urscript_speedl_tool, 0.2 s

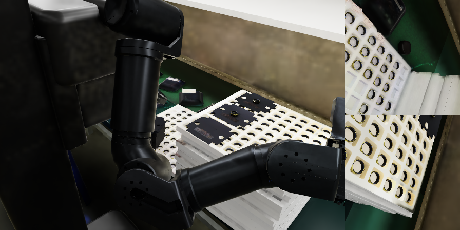R 339 445 500, 27 57 78, 94 2 -33, 107. L -38 572 998, 81 56 -14, -17 0 -99, 0. Camera 707, 0 54 84, 100 0 0

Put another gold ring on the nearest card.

speedl(in_tool([0.000, 0.000, 0.000, 0.00, 0.00, 0.00]), a=5) # right
rq_move(0) # right
speedl(in_tool([-0.085, -0.060, -0.015, 0.12, -0.01, -0.09]), a=5) # left
rq_move(255) # left
